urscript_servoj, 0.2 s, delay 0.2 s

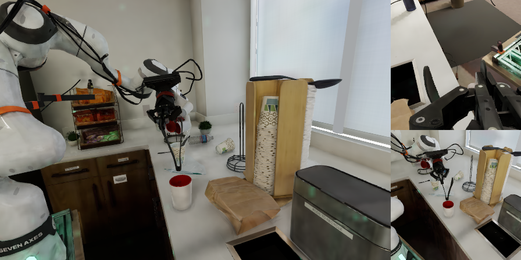R joints -94 -26 105 -111 -21 76 -44, 406 -17 343, -51 -72 -47, -78 61 -10, 7. Camera 148 -605 496, 53 80 -27, 82 -57 -6
servoj([-1.6362, -0.4556, 1.8351, -1.9339, -0.3583, 1.3238, -0.7605])
rq_move(234)

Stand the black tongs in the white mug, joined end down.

servoj([-1.6731, -0.4894, 1.8727, -1.9642, -0.4012, 1.3491, -0.8268])
rq_move(255)
